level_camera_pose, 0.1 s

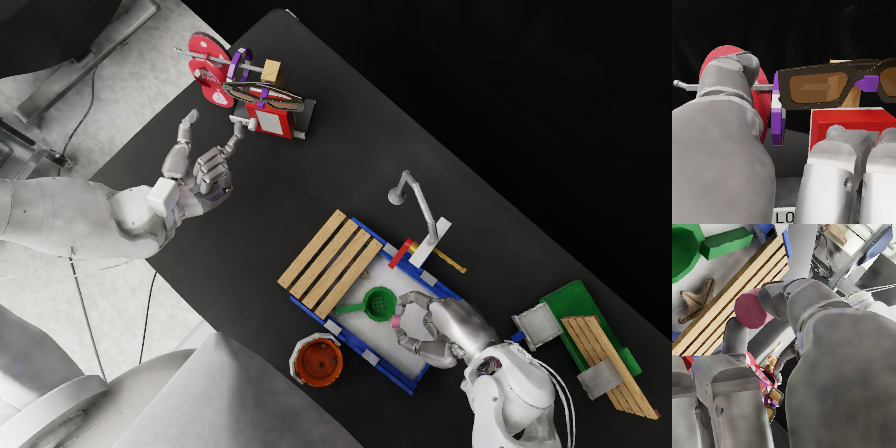R 107 871 18, -73 69 0, -18 -19 -96, 18, tips -40 -86 193, -37 -112 194, -19 -80 96, 0 -82 92, 20 -87 81. L -203 802 350, 35 -44 83, 77 63 1, 69, tips -52 62 200, -51 143 200, -17 78 100, 1 80 93, 21 83 84. Camera 998, 0 98 21, 100 0 0
R527718254427569500482481404018t500500500i500500500m500500500r500500500l500500500 L449701338535456583577563501069t500500500i500500500m500500500r500500500l500500500

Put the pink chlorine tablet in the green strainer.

R526719256439579499483486402000 L449701338535456583577563501071
